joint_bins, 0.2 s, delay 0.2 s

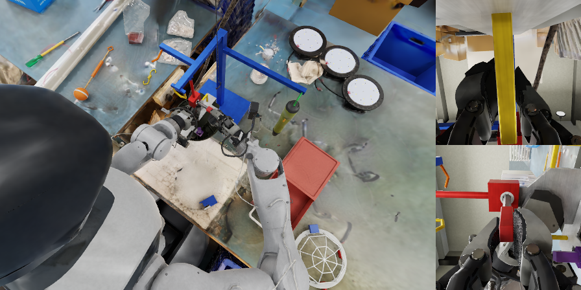R joints -29 -41 23 -95 63 -4 35, 456 -7 311, 22 98 0, 3 -1 -100, 13. L joints 78 -97 -55 -122 -62 -26 73, 455 74 252, 86 4 -51, -4 100 1, 9. Camera 190 -218 992, 25 18 -95, 58 -81 0

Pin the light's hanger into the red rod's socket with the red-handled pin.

128 126 127 128 127 129 126 0 128 128 128 127 128 128 129 0
